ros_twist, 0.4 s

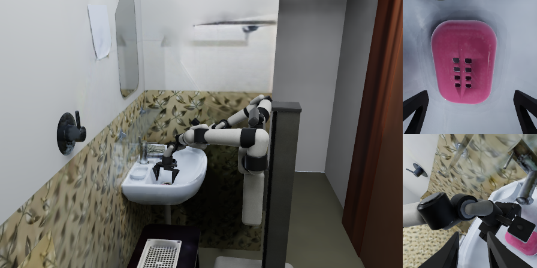R 399 -298 138, 62 78 8, 56 -37 -74, 28. L 504 -103 -45, 7 25 -96, -99 14 -4, 89. Base. Camera 31 1564 849, 15 -93 -34, -99 -16 0

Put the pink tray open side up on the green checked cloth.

right_twist: {linear: {x: 0.000, y: 0.000, z: 0.000}, angular: {x: 0.00, y: 0.00, z: 0.00}}
right_gripper: {position: 0.028}
left_twist: {linear: {x: 0.010, y: -0.010, z: -0.099}, angular: {x: 0.00, y: 0.04, z: 0.07}}
left_gripper: {position: 0.090}
cmd_vel: {linear: {x: 0.000, y: 0.000}, angular: {z: 0.000}}
